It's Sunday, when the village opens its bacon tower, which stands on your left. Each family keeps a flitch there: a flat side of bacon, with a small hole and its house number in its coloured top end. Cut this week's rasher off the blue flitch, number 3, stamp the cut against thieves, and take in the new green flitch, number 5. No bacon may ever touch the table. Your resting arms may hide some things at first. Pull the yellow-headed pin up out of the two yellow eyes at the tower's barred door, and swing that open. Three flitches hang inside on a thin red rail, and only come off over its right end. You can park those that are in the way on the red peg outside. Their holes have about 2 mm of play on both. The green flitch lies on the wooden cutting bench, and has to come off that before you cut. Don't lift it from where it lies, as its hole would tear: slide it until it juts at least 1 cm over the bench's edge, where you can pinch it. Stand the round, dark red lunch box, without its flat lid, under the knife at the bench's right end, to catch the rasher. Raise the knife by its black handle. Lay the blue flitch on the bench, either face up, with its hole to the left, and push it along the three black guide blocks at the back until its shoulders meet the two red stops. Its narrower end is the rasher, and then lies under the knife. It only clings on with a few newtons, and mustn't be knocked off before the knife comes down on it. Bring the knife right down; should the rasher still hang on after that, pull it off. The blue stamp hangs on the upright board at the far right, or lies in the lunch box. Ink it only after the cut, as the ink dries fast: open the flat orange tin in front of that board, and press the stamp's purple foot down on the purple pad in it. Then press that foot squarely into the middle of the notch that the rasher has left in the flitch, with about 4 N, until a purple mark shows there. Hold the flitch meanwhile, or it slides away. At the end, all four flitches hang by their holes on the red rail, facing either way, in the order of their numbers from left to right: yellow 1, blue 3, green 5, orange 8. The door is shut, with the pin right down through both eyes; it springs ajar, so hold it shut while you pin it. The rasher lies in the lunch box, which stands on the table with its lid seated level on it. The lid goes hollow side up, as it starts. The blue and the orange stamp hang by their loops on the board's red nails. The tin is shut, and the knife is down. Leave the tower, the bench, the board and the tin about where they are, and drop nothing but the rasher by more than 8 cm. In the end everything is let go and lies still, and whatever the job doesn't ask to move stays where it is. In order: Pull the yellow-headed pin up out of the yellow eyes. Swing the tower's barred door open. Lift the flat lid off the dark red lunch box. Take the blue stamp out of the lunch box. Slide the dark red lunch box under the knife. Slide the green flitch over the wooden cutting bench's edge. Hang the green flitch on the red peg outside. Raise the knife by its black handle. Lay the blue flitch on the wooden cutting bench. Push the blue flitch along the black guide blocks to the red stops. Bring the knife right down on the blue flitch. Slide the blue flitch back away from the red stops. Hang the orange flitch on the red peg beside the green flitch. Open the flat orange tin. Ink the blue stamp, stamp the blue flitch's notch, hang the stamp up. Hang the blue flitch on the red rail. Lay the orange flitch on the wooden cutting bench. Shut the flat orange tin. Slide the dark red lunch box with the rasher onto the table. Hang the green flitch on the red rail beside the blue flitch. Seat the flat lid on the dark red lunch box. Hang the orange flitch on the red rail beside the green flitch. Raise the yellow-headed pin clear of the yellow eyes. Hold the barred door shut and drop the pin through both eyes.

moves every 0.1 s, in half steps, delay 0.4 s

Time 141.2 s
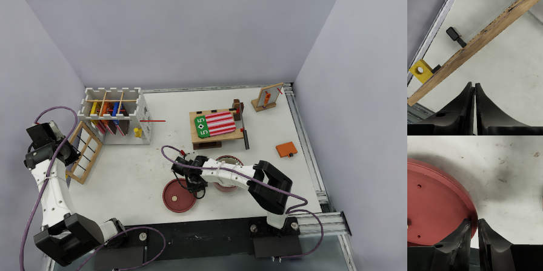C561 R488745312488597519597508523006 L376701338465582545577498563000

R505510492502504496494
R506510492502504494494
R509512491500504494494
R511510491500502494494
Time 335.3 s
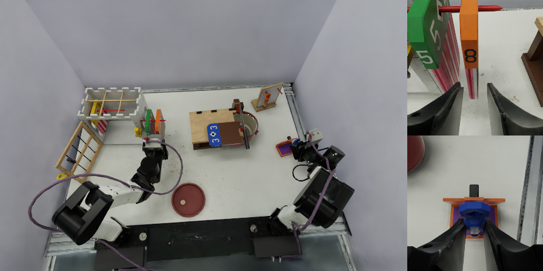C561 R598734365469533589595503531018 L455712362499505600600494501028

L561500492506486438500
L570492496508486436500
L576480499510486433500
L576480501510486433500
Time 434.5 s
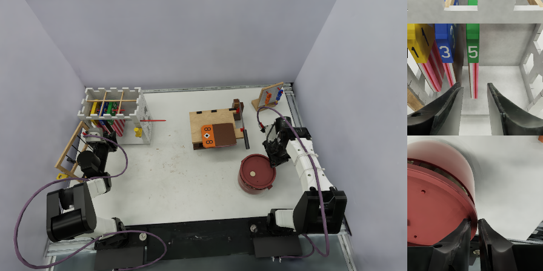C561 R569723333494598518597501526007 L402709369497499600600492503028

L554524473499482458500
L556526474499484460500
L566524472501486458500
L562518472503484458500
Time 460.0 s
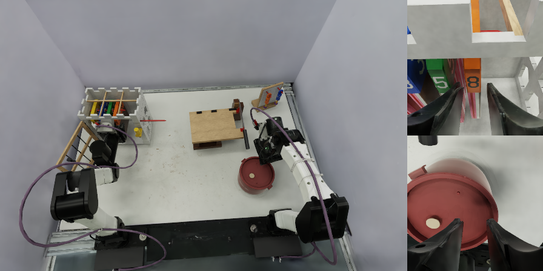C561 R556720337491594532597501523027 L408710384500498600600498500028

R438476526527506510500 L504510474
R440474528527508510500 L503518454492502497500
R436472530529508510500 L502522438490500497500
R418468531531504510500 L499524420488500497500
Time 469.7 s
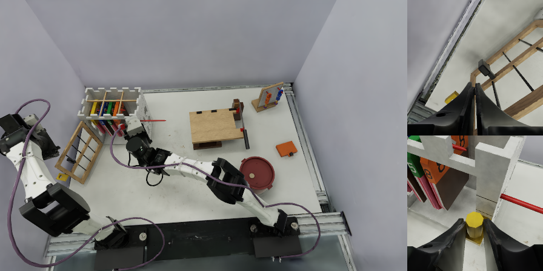C561 R424709370456515588590502544019 L357700343470587540579499561000

R508434503505500512490
R510410501507500516490
R514388499509500521490
R516376499511500523490
R518366497510500525490
R518376497511500523490
R514396497509500521490
R514416499507500516490
R512430501505502514490
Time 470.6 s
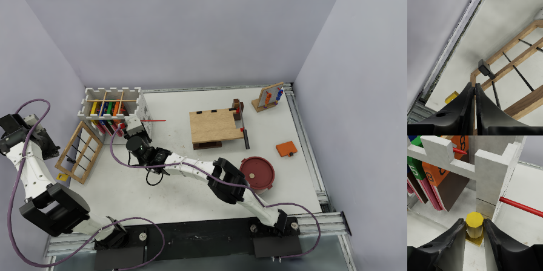C561 R424705370455514588589504545019 L357700343470587540579499561000

R512432501505502514490
R512432501505502514490
R512436501505502512490
R510444501505502512490
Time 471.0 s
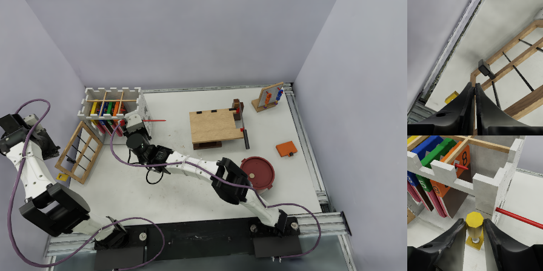C561 R424700370454511588589506546019 L357700343470586540579499561000

R506466502503502508490
R502492502
R498514502
R498522502
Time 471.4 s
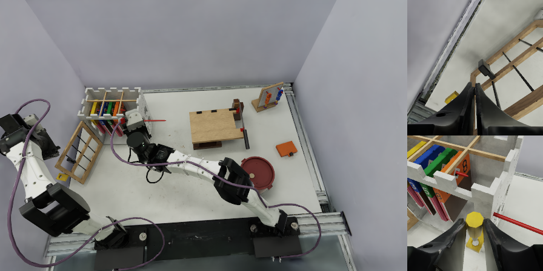C561 R425692370454508588589509546018 L357700343470586540579499561000

R498520502
R498520502
R498520502
R498520502
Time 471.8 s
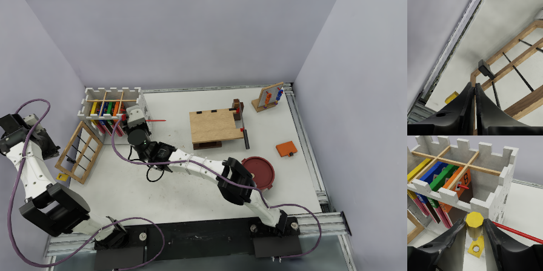C561 R426688370454505589588511545018 L357700343470586541579499561000

R498518502
R496518502
R496518500
R496518502 L510500497
R496516500 L520500493
R498510500 L545500489502506500500
L569500484504512500500
L589500482506518502500
L597494490508522505500
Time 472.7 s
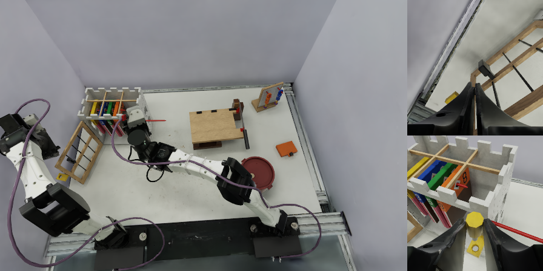C561 R426690371454506589589510545018 L357700343470586541579499561000

L596500498508524505500
L592508504508524503500
L592516510506524502500
L589518516508524501500
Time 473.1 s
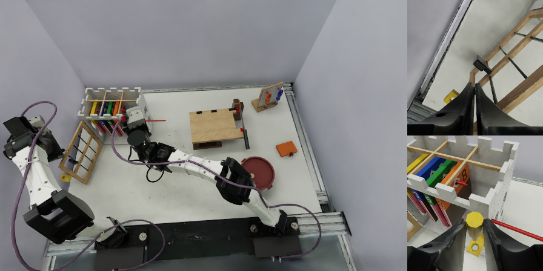C561 R426691371454506589589510545019 L366699341471584545583499556000

L586516528512526503500
L582512537516524503500
L577508549520524503500
L573504557524522504500
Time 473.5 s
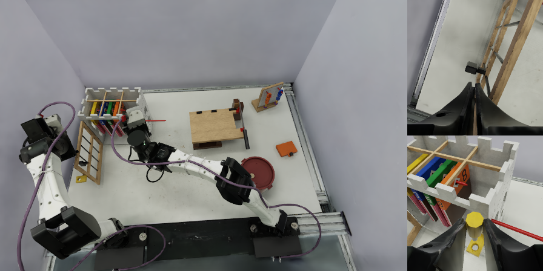C561 R426691371454506589589510545019 L379698343474581553590500544000

L564502562526520504500
L560502566526518504500
L554498570526514504500
L547498573524512502500
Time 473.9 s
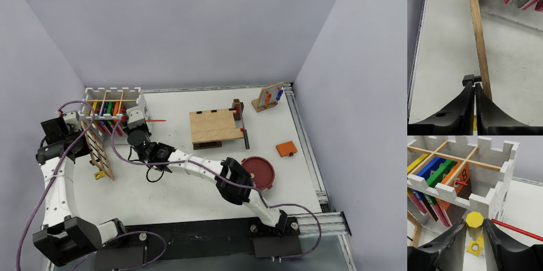C561 R426691371454506589589510545019 L390699349480576562595500531000

L537500575520508499500
L527506574516506499500
L520506565512504499500
L514496561512502499500
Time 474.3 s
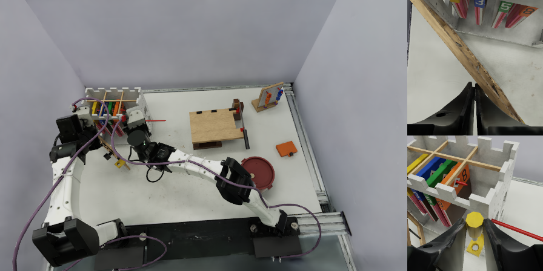C561 R426691371454506589589510545019 L398698358485568572598499521000

L510488557514500499500
L507482555514500499500
R500504498 L507484541512500499500
R498512498 L506484528510500501500
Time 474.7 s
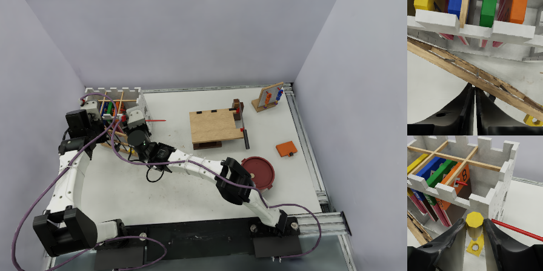C561 R426691371454506589589510545019 L400701367487566574598499518000

R498522496498500496490 L509484519508500501500
R496530496 L509486515508500499500
R496534496498500494490 L509486515508500499500
R496540496496500494490 L509488515508500499500
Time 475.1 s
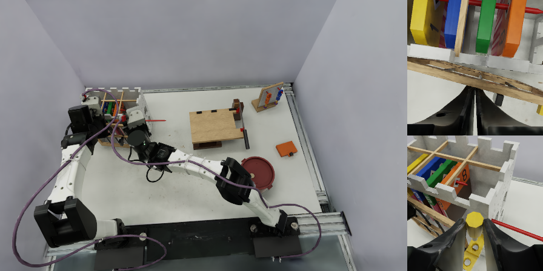C561 R426691371454506589589510545019 L400700372487564576598498518000

R496542494496500494490 L509488513506500498500
R494548496497500492490 L507492510
R494552496497500492490 L504494506
R494550498497500492490 L502498504
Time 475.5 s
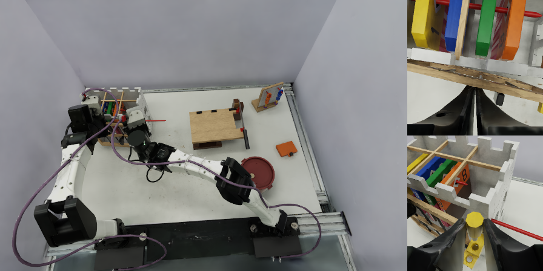C561 R426691371454506589589510545019 L400700373487563577598498518000

R494550498497500492490 L502498504
R494550498497500492490 L502498504
R494548498497500492490
R494546498497500492490
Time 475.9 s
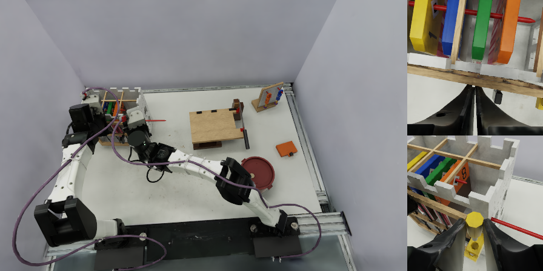C561 R426692370454507589589510545019 L401699373487562578598497518000

R496542500498500494490
R498528500
R500508498
R500488500
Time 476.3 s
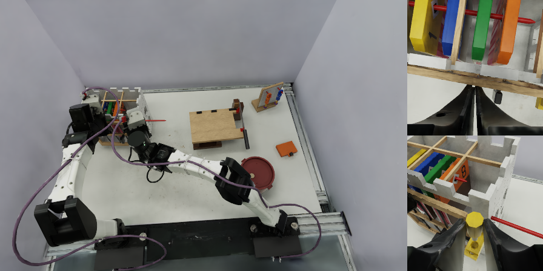C561 R425695371455508589589509545019 L401699374487562578598497518000

R500486500
R500488498
R500490498
R500492498
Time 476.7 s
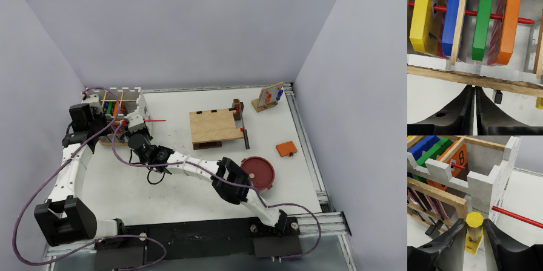C561 R425700371455510589589507545019 L401699374487562577598497518000

R500492498
R500492498
R500492498
R500492498
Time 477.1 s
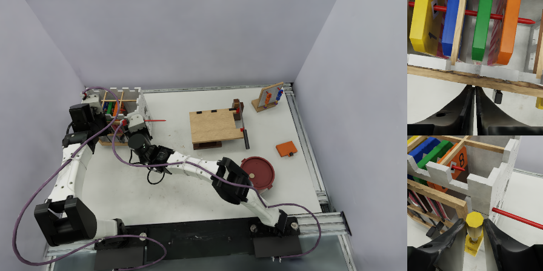C561 R425700371455510589589507544019 L401699374487562578598498518000

R500494498
R500494498 L500500504
R500494498
R500494498
R500494498
R500494498
R500494500
R502494500
R502494500
R502494500
R502494500
R502494500
R502494500
R500494500
R502494500
R500498500
R500502500498500498490
R500508500
R498514502
R498514502
R498520502498500496490
R496526502
R496532502496500494490
R496534502496500494490
R496534502496500494490
R496534502496500494490
R496534502496500494490
R496534502496500494490
R496534502496500494490
R496532502496500494490
R496530502
R496522502
R500516504
R500506502
R502494502
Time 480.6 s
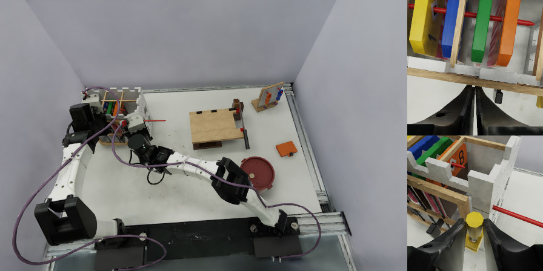C561 R425702370455511589589506545019 L401699374487562578598498518000

R502492502
R502492502
R502492502
R502492502
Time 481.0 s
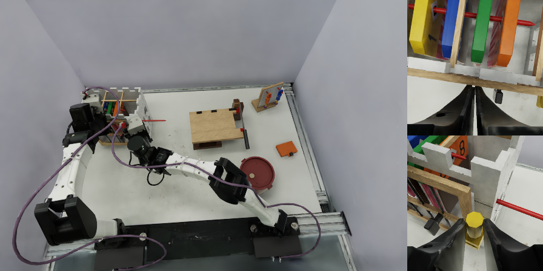C561 R425705370455513588589505545019 L401699374487562578598498518000

R502492502
R502492502
R502492500
R500492500
R500498500
R500502502
R500514502500500498490
R498524502
R496532502498500496490
R496540502
R496542502498500494490
R496542502498500494490
R496538502
R496530502
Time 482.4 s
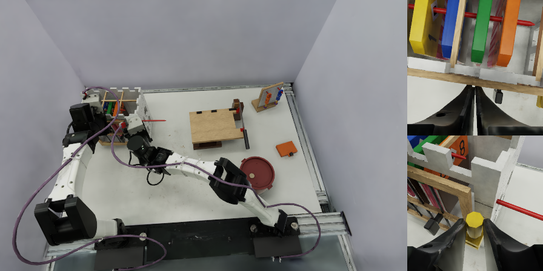C561 R425706370455514588589504545019 L401699374487562578598498518000

R498524502
R498518500
R498510500
R498510500
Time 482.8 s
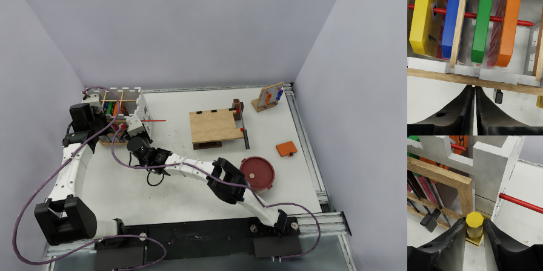C561 R424709370455515588589503545019 L401699374487561578598498518000

R498510502
R500510502
R498512502
R498512502
R498510502
R498510502
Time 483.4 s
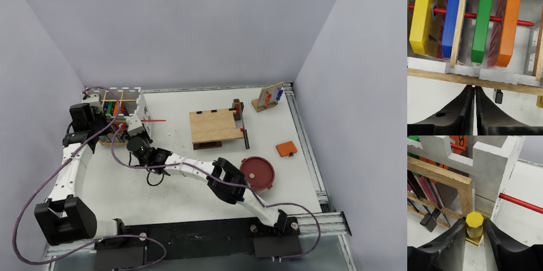C561 R425709370455515588589503545019 L401699374487561578598498518000

R498510500
R498510500
R498510500
R500510502
R500510500
R500510500
R500510498
R500510498498500500514 L502502474494500500500
R500510498498500500514 L505502450490502499500
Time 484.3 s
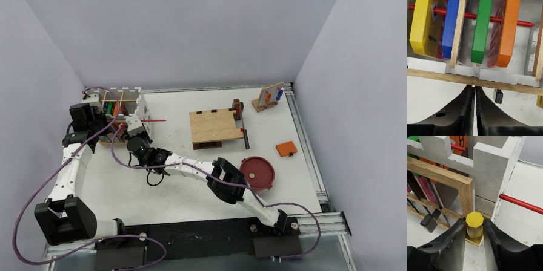C561 R424709371456515588590503545019 L401699374487561578598498518000

R504504494498500502513 L505492422490502499500
R509492489 L507484396488502499500
R511478485500502504500 L509496386484502497500
R522464469 L503506396482500497500
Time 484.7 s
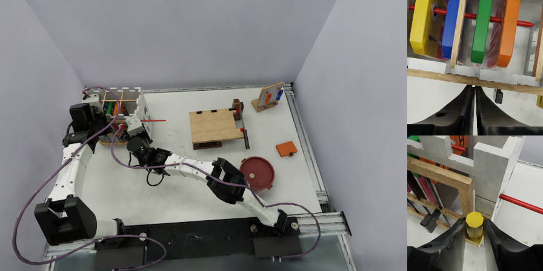C561 R424710371456515588590502544030 L401698374487561578598498518000

R533454452 L494518411484498499500
R540444436498502500500 L494538431480498499500
R540440434498504496500 L500548444476500496500
R534434442 L501554456474500496500
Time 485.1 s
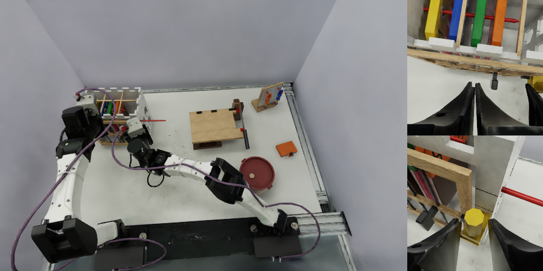C561 R424712371456515589590502544031 L402686366487553583599497517000

R531424456500504506500 L501558460474500496500
R530418468501504510500 L500556462474500496500
R526414476501502512500 L500554462476500496500
R521416477501502514500 L500550464478500497500
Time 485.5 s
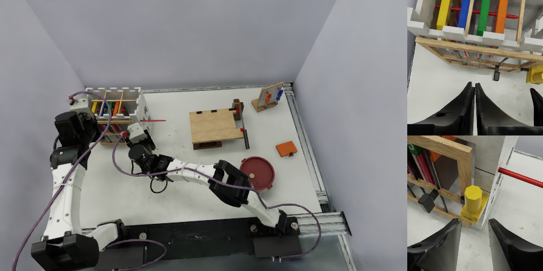C561 R428712362457518588590498544031 L402684362486552584598497518000

R518422475501500514500 L502540470482500497500
R516426473501500514500 L503524478488500497500
R514428473501500514500 L503508488
R514426475501500514500 L502500494
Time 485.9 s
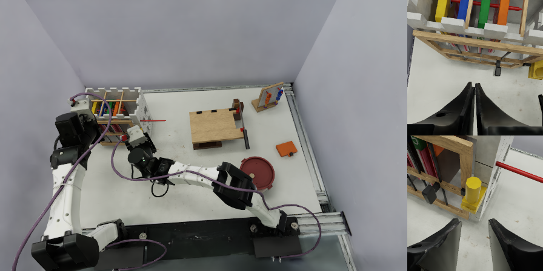C561 R430709359457519588590497544031 L401688360486557581598498518000

R515430479501500514500
R515432483501500514500
R515436487501502514500 L500498502
R513436487501502514500
